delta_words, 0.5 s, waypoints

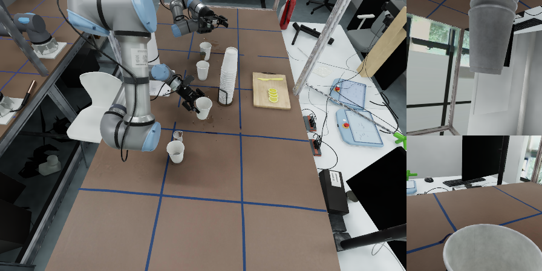R 16 866 784, 75 42 -51, -55 -3 -83, 81. L 102 568 1082, 49 -2 -87, 86 13 49, 88. Camera 1010, 2 82 57, 100 -2 0

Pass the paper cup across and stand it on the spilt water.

R left 116 down 50 near 14 ccw 7 tipright 3 open 1 L right 0 tipaway 0 close 1
